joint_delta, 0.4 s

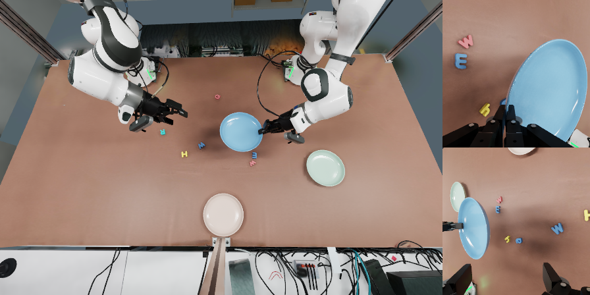R joints 13 -2 13 -123 48 130 -4, 480 -154 317, 0 62 -79, 1 -79 -62, 89. L joints -8 6 -16 -131 -59 137 20, 484 201 198, 1 -66 -75, 3 -75 66, 6. Camera 828 32 935, -34 -3 -94, 0 100 -3

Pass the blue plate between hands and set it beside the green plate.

R499487499487488494503500 L580468577455583428573495
